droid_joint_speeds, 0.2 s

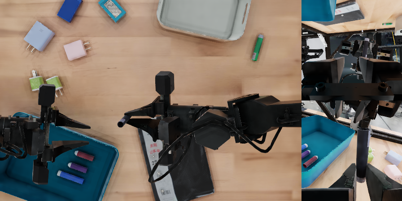R joints 13 106 46 44 12 -10, -61 31 133, 3 96 -27, 97 4 24, 11. L joints -23 64 20 25 -17 -2, -92 124 163, -9 -94 -32, 99 -12 7, 27. Camera 4 -3 858, -4 -1 -100, -1 -100 1

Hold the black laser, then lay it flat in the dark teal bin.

[0.05, 0.28, 0.05, 0.55, 0.03, 0.26, 1.00, 0.08, 0.22, -0.22, 0.81, -0.04, 0.03, 0.65]
